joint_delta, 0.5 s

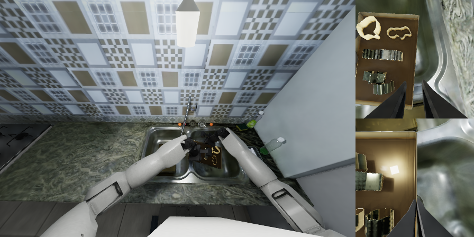R joints -17 -30 28 82 22 -28 67, 574 -170 40, 11 44 -89, 96 -27 -1, 2. L joints 26 27 -58 -102 -19 40 67, 418 -89 119, -7 -48 -87, -98 20 -3, 25. Torso joints -100. Base. Camera 156 59 805, 67 0 -74, 1 -100 0

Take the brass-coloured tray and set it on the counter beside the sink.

R497500500502500500502498 L513478489526478481534499 B500500500
